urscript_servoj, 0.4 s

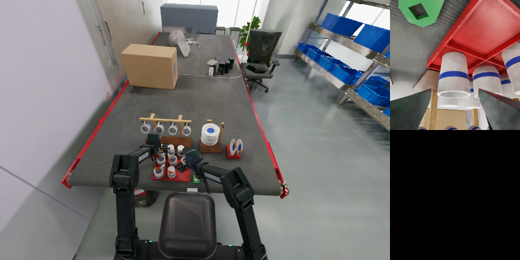R joints 35 124 81 0 5 3, 458 64 76, 60 35 -72, -51 86 0, 66. L joints -3 124 83 -5 -2 0, 557 257 87, 67 1 -74, -1 100 0, 59. Camera -72 11 930, 69 1 -72, 6 -100 3
servoj([0.6114, 2.1722, 1.4127, 0.0022, 0.0864, 0.0494]) # right
rq_move(61) # right
servoj([-0.0557, 2.1649, 1.4473, -0.0817, -0.0268, 0.0078]) # left
rq_move(84) # left

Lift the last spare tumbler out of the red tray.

servoj([0.6047, 2.2710, 1.5030, 0.0167, 0.0814, 0.0453]) # right
rq_move(64) # right
rq_move(82) # left
